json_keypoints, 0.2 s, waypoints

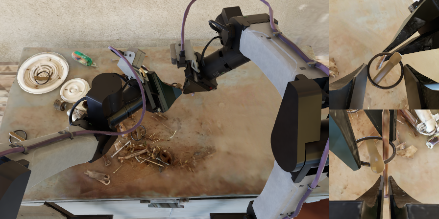R 347 -71 115, -8 75 -65, 99 10 0, 5. L 331 -26 141, 66 -72 -18, -53 -63 57, 48. Camera 6 -6 692, 44 -1 -90, -1 -100 0
{"right": {"points": [356.5, -161.0, 193.3, 334.4, -72.0, 114.9, 359.8, -69.4, 114.8]}, "left": {"points": [251.3, 60.9, 163.0, 313.0, -47.4, 160.7, 348.9, -4.8, 121.7]}}

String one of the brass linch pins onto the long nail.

{"right": {"points": [356.5, -161.0, 193.4, 337.2, -71.7, 114.9, 357.1, -69.7, 114.9]}, "left": {"points": [253.9, 58.0, 164.3, 320.2, -45.0, 158.2, 347.1, -13.9, 129.8]}}
